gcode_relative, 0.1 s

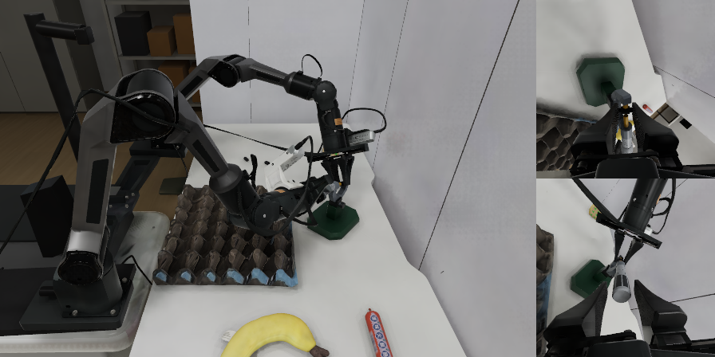R 419 -101 146, 67 67 -32, 61 -25 75, 42. L 494 -13 116, 17 -54 -82, 73 -49 48, 21. Camera 285 -711 598, 3 83 -56, 100 -3 0

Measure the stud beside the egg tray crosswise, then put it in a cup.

T1 G91 G1 X-0.4 Y-0.3 Z0.0 A0.0 B0.0 C0.0 S42.0
T2 G91 G1 X0.0 Y0.0 Z0.0 A0.0 B0.0 C0.0 S10.3
